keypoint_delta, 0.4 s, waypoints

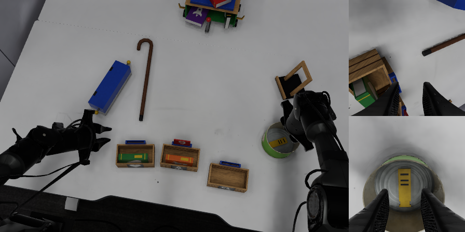R 338 851 303, 16 99 6, 33 1 -94, 30. L -193 829 290, 49 79 38, 12 -49 86, 24. Camera 944, 0 92 38, 100 0 0

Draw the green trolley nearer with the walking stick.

R500500500501500496499500504 L486492518468474550439497567
